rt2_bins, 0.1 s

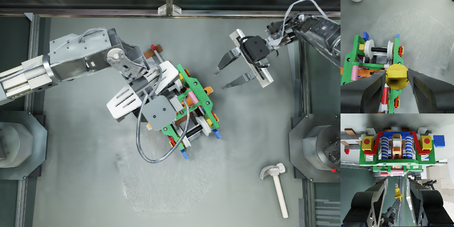R 172 -136 161, -45 74 -50, -85 -52 0, 35. L 72 22 238, -40 -31 -86, -60 80 -1, 25. Camera -4 0 845, 13 -1 -99, 1 -100 1

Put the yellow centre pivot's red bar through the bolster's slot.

0 128 128 128 128 128 128 118 136 120 124 123 135 125 254
